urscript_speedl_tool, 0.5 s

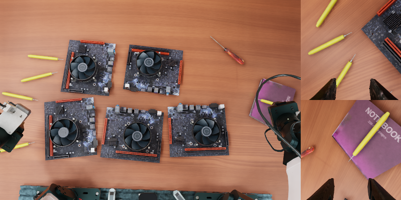R 387 727 129, 21 82 53, 35 44 -83, 35. L -400 743 96, -1 86 52, 78 33 -54, 34. Camera 863, 1 98 21, 100 -1 0

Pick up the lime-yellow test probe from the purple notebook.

speedl(in_tool([0.048, 0.012, 0.051, -0.33, -0.37, 0.49]), a=5) # right
rq_move(159) # right
speedl(in_tool([-0.116, -0.069, 0.055, -0.54, -0.05, 0.35]), a=5) # left
rq_move(159) # left
